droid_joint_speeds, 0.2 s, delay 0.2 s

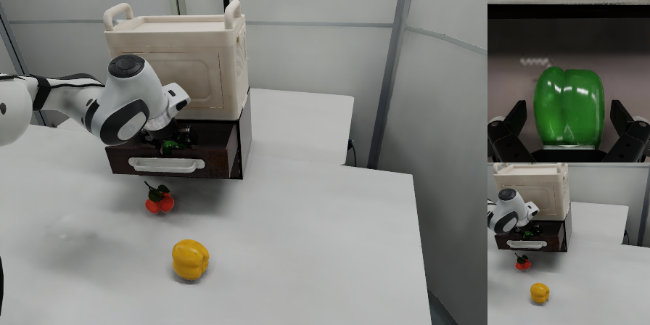R joints -4 27 2 -90 17 145 -33, 802 -14 156, 47 16 -87, 31 -95 -1, 89. Camera 144 -566 662, 74 38 -56, 43 -90 -5

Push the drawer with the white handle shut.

[-0.01, -0.36, -0.05, -0.11, -0.02, -0.27, 0.02, 0.00]
